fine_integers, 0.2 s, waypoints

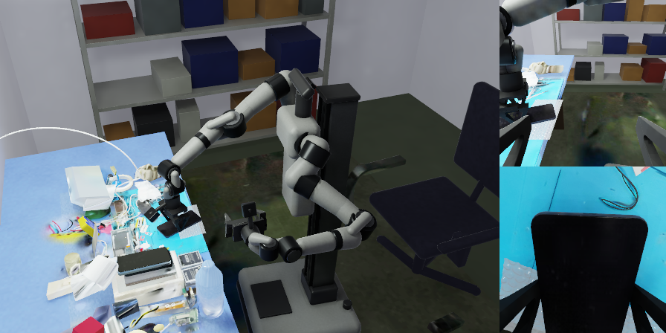R 522 53 23, 0 1 -100, 47 -88 -1, 74. L 314 255 198, 13 -99 0, -99 -13 1, 89. Base. Camera 555 1494 1249, -18 -81 -56, -98 22 0
52210,5343,2272,-30368,-7503,-6,7410,31441,25473,19824,13035,-11406,12999,8886,0,0,0

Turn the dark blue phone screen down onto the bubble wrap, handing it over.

52433,5011,2191,-30494,-7546,-43,6165,31437,25480,19849,13033,-11411,13004,8886,-7,-6,0
